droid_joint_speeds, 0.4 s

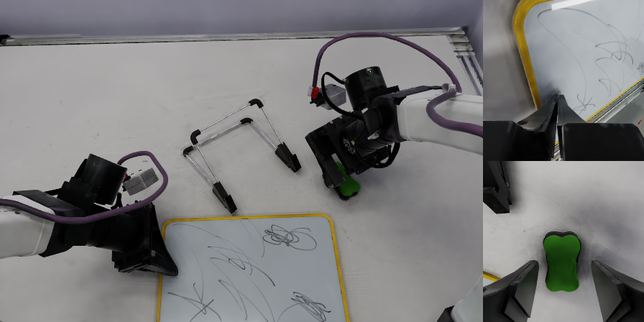R joints 15 98 57 -25 -6 -14, 336 -200 31, 36 21 -91, 51 -86 0, 58. L joints -27 80 27 -11 27 -36, 170 110 18, 14 -60 -79, -2 -80 60, 0. Camera -115 -2 715, 58 -1 -82, -3 -100 -1

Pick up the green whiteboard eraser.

[0.00, 0.01, 0.00, 0.00, 0.00, 0.00, 0.29, 0.01, 0.01, 0.02, -0.02, 0.02, 0.01, 1.00]
